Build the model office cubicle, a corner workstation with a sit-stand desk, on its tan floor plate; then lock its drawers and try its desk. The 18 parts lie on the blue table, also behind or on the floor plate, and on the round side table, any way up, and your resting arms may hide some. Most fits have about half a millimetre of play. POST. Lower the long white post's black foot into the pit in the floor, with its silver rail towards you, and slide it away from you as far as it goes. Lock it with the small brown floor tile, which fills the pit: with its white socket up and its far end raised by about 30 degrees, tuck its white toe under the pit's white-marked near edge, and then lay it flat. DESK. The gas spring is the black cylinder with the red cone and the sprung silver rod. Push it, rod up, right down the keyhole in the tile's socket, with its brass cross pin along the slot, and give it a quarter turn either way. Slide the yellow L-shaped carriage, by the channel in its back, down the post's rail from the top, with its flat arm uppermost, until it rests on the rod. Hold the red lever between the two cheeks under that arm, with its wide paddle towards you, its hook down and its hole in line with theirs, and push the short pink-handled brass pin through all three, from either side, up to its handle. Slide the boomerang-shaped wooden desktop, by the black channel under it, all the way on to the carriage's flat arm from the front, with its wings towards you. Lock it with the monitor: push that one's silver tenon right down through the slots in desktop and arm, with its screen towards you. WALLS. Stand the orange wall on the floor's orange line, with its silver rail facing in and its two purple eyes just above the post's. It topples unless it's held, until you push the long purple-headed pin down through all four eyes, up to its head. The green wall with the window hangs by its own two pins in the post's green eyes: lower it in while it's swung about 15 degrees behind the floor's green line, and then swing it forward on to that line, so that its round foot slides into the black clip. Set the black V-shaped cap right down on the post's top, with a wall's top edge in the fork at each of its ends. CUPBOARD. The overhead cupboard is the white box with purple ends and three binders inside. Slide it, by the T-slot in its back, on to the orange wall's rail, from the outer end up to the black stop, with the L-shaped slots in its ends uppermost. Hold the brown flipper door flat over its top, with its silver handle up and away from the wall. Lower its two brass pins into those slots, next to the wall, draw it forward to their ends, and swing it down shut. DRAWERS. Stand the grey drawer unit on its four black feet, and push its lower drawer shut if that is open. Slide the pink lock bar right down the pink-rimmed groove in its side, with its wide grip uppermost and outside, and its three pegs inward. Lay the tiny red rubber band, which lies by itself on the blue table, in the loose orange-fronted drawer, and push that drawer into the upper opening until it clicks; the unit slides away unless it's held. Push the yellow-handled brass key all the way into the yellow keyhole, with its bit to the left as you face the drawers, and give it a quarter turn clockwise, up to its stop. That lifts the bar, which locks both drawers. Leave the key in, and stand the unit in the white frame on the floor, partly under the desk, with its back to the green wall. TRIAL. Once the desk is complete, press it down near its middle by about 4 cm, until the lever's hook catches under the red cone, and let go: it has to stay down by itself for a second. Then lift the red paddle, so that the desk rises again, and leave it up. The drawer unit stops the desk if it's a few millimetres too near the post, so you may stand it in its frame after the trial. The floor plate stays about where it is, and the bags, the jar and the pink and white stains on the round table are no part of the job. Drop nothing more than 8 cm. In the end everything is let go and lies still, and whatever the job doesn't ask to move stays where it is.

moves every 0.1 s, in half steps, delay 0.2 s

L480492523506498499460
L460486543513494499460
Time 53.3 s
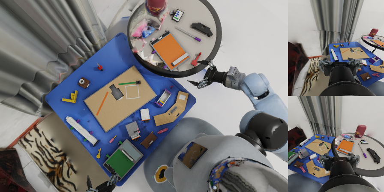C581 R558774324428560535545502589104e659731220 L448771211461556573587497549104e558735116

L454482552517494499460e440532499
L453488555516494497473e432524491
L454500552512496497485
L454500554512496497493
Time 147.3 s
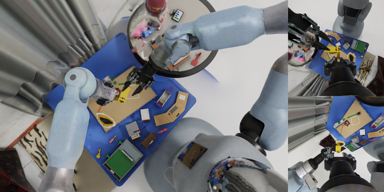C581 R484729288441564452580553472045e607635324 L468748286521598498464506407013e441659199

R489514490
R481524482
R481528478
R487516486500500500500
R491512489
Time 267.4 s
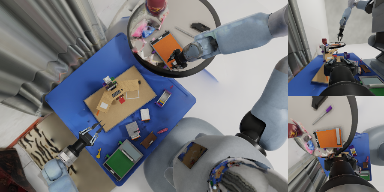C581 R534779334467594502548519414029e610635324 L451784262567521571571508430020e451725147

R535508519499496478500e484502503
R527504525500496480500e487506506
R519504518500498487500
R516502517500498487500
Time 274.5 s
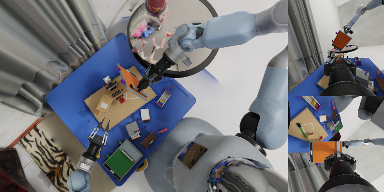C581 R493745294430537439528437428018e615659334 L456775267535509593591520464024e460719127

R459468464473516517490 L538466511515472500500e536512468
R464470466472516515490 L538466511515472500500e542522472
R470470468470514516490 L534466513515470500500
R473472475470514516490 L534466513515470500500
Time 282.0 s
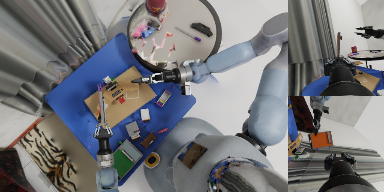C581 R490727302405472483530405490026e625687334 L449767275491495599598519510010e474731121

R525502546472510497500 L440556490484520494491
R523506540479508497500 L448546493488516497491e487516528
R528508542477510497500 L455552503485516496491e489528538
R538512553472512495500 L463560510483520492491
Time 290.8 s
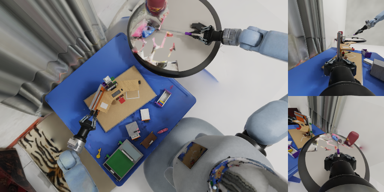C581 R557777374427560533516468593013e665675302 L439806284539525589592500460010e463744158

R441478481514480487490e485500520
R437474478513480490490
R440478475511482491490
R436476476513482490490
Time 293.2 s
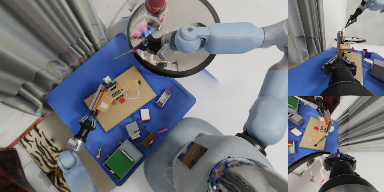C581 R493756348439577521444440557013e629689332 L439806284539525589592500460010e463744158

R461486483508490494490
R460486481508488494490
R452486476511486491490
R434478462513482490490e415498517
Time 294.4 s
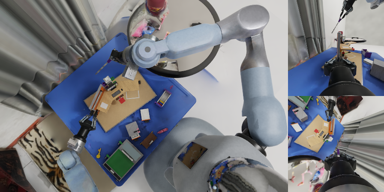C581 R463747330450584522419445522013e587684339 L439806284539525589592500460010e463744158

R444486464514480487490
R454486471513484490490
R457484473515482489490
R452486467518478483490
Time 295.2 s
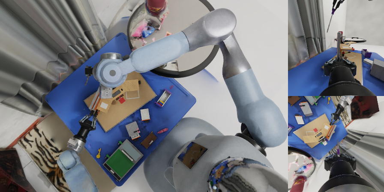C581 R444741316459587527409460488013e557673331 L439806284539525589592500460010e463744158

R471490469520474482490e442448454
R482494475520476482490e451444456
R488492479523476483490
R502498481522474481490
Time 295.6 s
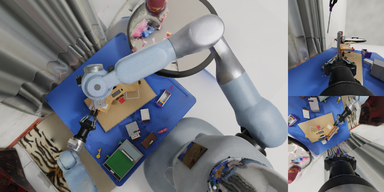C581 R437740309464588532409475466013e546666324 L439806284539525589592500460010e463744158

R510500482520474482490
R523504492517476485490e494460483
R533510496516478486490e506458489
R538512511511488491490
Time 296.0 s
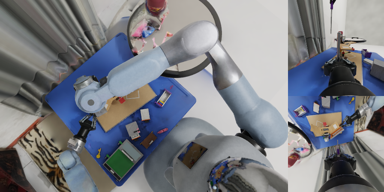C581 R438739305468587538414491450013e541660318 L439806284539525589592500460010e463744158

R533514515503496497490
R527514521
R518510511
R514508507e511482499
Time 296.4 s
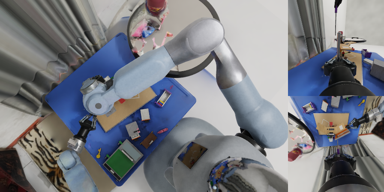C581 R445741307470586541419500441013e544655318 L439806284539525589592500460010e463744158

R512508508e510478498
R514504511
R512506508
R511506506
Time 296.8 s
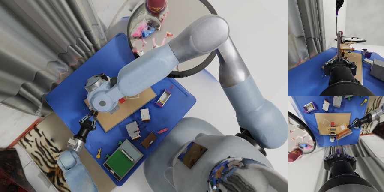C581 R447743309470586541419500441013e546653319 L439806284539525589592500460010e463744158

R511506506
R510506508
R507504506e505488497
R503502503e502486495
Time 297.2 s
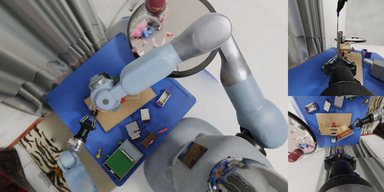C581 R449744310470586541419500441013e548653320 L439806284539525589592500460010e463744158

hold
hold
hold
hold
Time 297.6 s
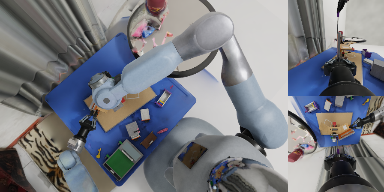C581 R450744311470586541419500441013e548651320 L439806284539525589592500460010e463744158

hold
hold
hold
L499506498
L499510498
L499508498
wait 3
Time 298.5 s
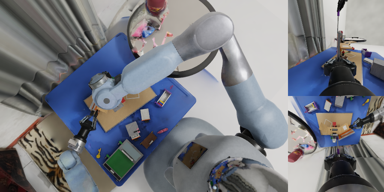C581 R450744311470586541419500441013e548651320 L439808284539525589592500460010e463745158

R500502500499500498490
R502504499498498496490
R501506502
R499510503
R499508503
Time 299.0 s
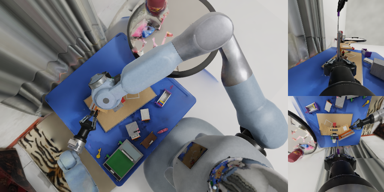C581 R450745310471587540420500440013e548651320 L439808284539525589592500460010e463744158

R501504502
hold
hold
R499506503
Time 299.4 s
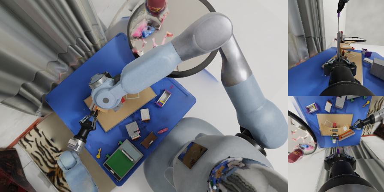C581 R450746310471587540420500440013e548652320 L439808284539525589592500460010e463744158

R499510503
R499510503
R499510503
R499512503
R501508502
hold
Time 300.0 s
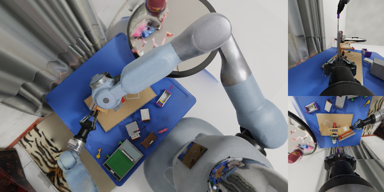C581 R450748310471587540420500440013e548652320 L439808284539525589592500460010e463744158

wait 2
R500506500
R500512500
R500510500
R500510500
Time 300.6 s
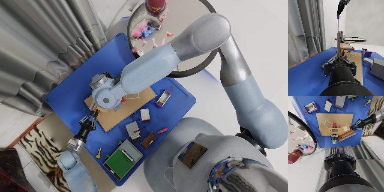C581 R450748311471587540420500441013e548653320 L439808284539525589592500460010e463744158

R500512500
R500510500
R500504500
hold
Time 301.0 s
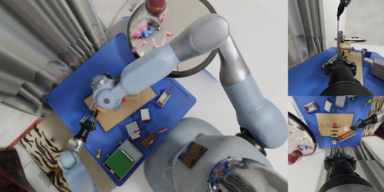C581 R450750311471587540420500441013e547654321 L439808284539525589592500460010e463744158

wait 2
R500512500
R500524500
R500546500
R500560500
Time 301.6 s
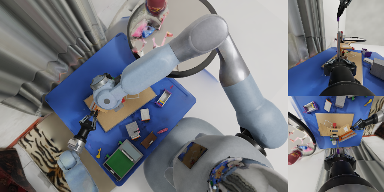C581 R450752311471587540420500440013e546655321 L439808284539525589592500460010e463744158

R500544500e495538509
R501536502e498538510
R500536500
R502538499
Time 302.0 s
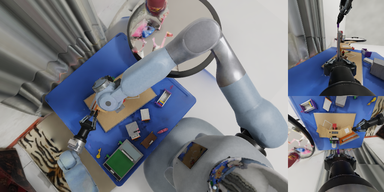C581 R450762311471587540420501440013e544661321 L439808284539525589592500460010e463744158

R500524500
R500518500
R500518500e502528508
R500520500e504530509
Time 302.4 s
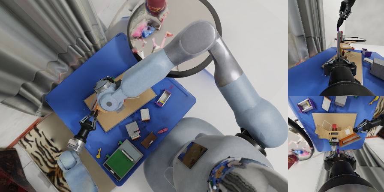C581 R450767311471587540420501440013e544665322 L439808284539525589592500460010e463744158

R502516499
R500512500
R500512500
R500514500
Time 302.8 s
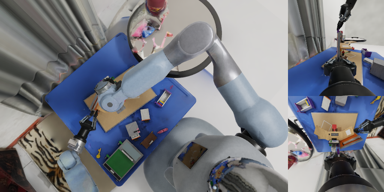C581 R450771311471587540420501440013e543669323 L439808284539525589592500460010e463744158

R500512500
R500508500e504516505
Re505514506
hold
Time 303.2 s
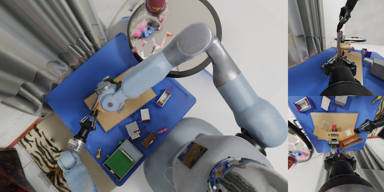C581 R450773311471587540420501440013e543671323 L439808284539525589592500460010e463744158

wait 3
R500504500
R500510500
R500510500
R500510500
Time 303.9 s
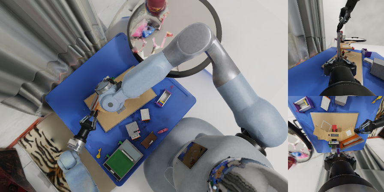C581 R450774311471587540420501441013e543673323 L439808284539525589592500460010e463744158

R500512500
R500510500
R500504500e502514504
Re503512503
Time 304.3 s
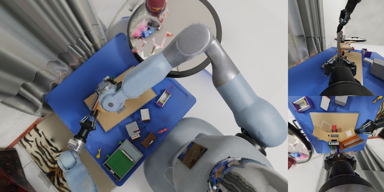C581 R450776311471587540420500441013e543674323 L439808284539525589592500460010e463744158

hold
hold
hold
R500500500500500500514
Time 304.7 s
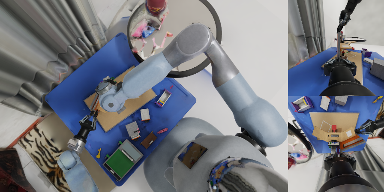C581 R450776311471587540420501441013e543676323 L439808284539525589592500460010e463744158

R500500500500500500506
hold
hold
hold
hold
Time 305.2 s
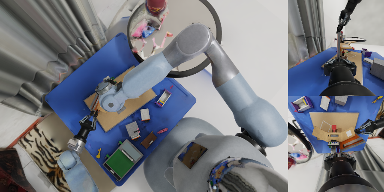C581 R450776311471587540420500441019e543676323 L439808284539525589592500460010e463744158

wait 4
L500500500500500500514
L500500500500500500509
L500500500500500500507
hold
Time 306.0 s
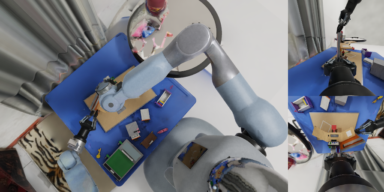C581 R450776311471587540420500441018e543676323 L439808284539525589592500460011e463744158

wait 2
R506486493 L492496482
R509472487 L483490464
R512456479 L476490452
R514448478 L477490451
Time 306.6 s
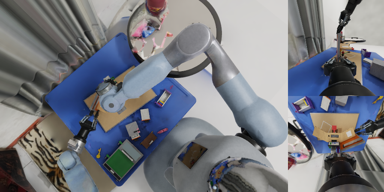C581 R451776310471587540420501440018e544675324 L439807283539525589591500459018e463744158

R520442495 L489482448499506503500
R525436517 L498474444497514508500
R521450521 L497476460499512507500
R524458524 L507474464498516510507
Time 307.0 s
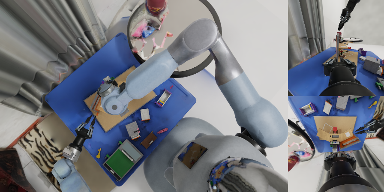C581 R455765308471587540420501440018e547669325 L435803272542526587590501457018e461740151

R535460532 L519470456497522512507
R532460536e545456512 L514470458499520512505
R513478514e519460498 L520472458497524512500
R503492503 L531472448496530515500
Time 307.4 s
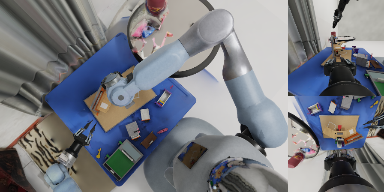C581 R461757315471587540419501441018e555664329 L437798263550530581584506445024e459735147

L515476467499518512500
L520482467499520512500
Re497480493 L537482452496530515500
Re496476491 L537480446495532518500
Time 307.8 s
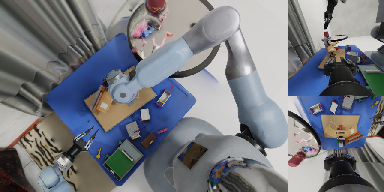C581 R462755316471587540420501440018e557659328 L442793255560536571572512432024e456730143

R499496503 L538482449498534519500e483456482
L546488451497534517500e483458486
L546492451495534518500
L546498452497534517500
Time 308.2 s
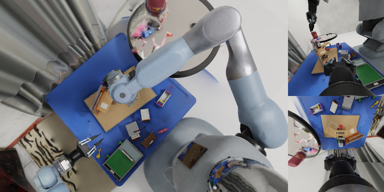C581 R462755316471587540420501440018e557657327 L450790244570546555553518417024e454724140

L545498455497534517500
Re497486493 L544504458497534517500e487468495
Re497484493 L544506462497534517500e485466496
L543512460495534518500
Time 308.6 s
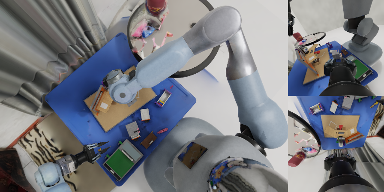C581 R462755316471587540420500441018e557657327 L460790235575556535529520406024e452719138

L542514463497534517500
L540518466497534517500
L538520467497536517500
L538522472497536517500
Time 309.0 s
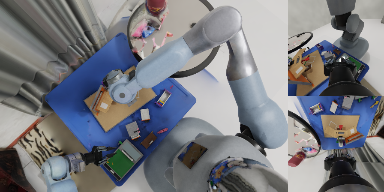C581 R462755316471587540420501440018e557655327 L468793227573567515503520402024e450714138

L535526475497534517500
L533530481497534517500
L528534480497534517500
L525534487496534515500
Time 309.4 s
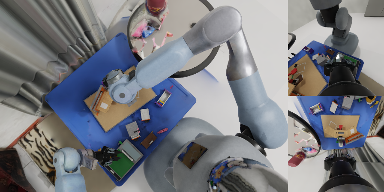C581 R462755316471587540420501441018e557655327 L474798221565576496476516404024e448713141

L520538486496534515500e482498543
Re497490495 L514538492496532515500
Re497490495 L510534493497528512500
L507526497498522510500
